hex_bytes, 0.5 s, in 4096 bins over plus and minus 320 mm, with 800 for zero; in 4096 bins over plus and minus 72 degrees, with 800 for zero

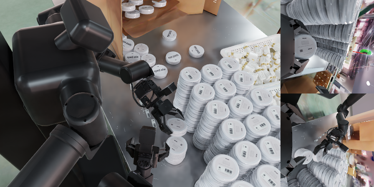R 36 795 380, 13 57 81, 99 0 -15, 107. L 158 865 473, 64 42 -64, -59 -26 -76, 89. Camera 1016, 0 80 60, 100 -1 0

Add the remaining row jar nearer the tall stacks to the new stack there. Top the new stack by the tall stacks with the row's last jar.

80080080080080080000680A8DE8F07DE71D981813
